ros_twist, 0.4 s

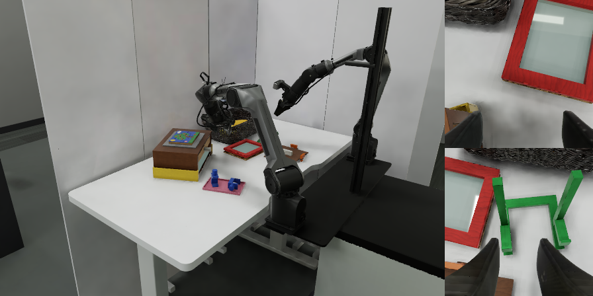R 351 -237 163, 56 10 -82, 18 -98 0, 28. L 452 24 127, 10 -56 -82, -98 -19 2, 55. Camera -441 1112 636, 59 -71 -38, -77 -64 1

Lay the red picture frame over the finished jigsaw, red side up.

right_twist: {linear: {x: 0.000, y: 0.000, z: 0.000}, angular: {x: 0.00, y: 0.00, z: 0.00}}
right_gripper: {position: 0.028}
left_twist: {linear: {x: -0.061, y: -0.074, z: -0.066}, angular: {x: -0.03, y: 0.01, z: -0.21}}
left_gripper: {position: 0.055}
